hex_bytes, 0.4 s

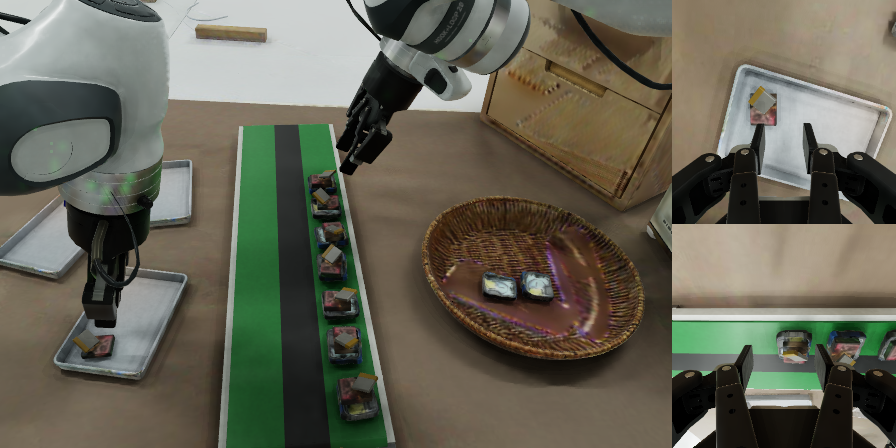R 30 437 658, -43 90 0, 8 3 -100, 56. L -242 465 382, -23 97 -5, -16 1 99, 34. Camera 516, 2 66 75, 100 -3 0

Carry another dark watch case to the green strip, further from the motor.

9CD9AC68E8357FF87A5F97FD8008037FD8067FC9D0
